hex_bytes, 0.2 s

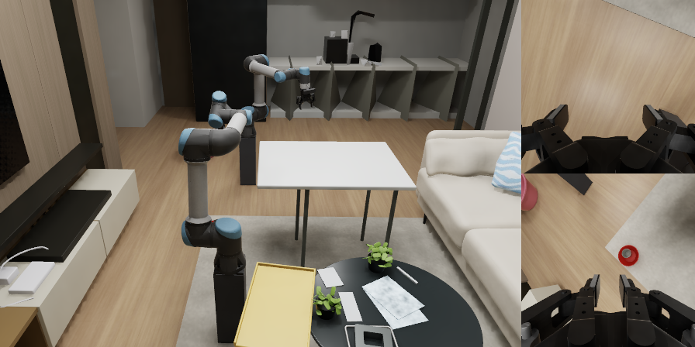R -237 818 2165, -7 87 48, 61 42 -67, 24. L 347 899 2917, 10 99 3, -94 11 -34, 85. Camera 619, 0 45 89, 100 0 0

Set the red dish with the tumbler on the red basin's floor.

800800800800800800B75AD391E94A84783793C003
